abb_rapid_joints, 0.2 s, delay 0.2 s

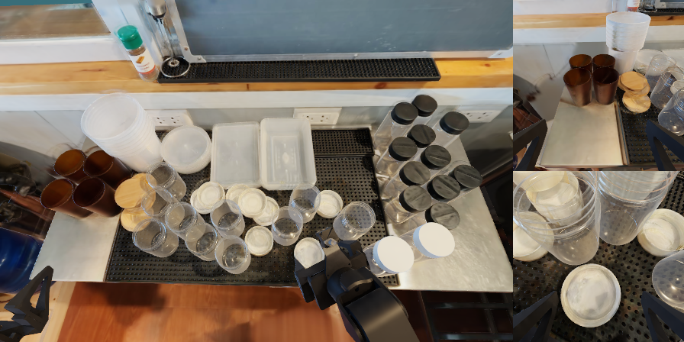R joints -17 26 5 -89 -32 22 63, 500 -264 44, 60 29 -75, 45 -89 1, 83. L joints 3 -6 2 120 5 0 -53, 440 236 161, 94 1 -35, 1 -100 -2, 99. Camera 416 -168 576, 45 5 -89, 3 -100 -4
T_ROB_R: MoveAbsJ [-16.9,25.7,4.8,-88.7,-31.9,21.9,63.1], vmax, fine, tool0;
T_ROB_R: g_MoveTo 83.2;
T_ROB_L: MoveAbsJ [2.6,-6.2,2.2,120.4,5.5,0.3,-53.2], vmax, fine, tool0;
T_ROB_L: g_MoveTo 99.4;

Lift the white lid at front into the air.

T_ROB_R: MoveAbsJ [-17.3,24.5,5.8,-86.5,-30.6,22.2,60.8], vmax, fine, tool0;
T_ROB_R: g_MoveTo 84.3;
T_ROB_L: MoveAbsJ [2.3,-6.4,2.5,120.3,5.8,0.2,-52.8], vmax, fine, tool0;
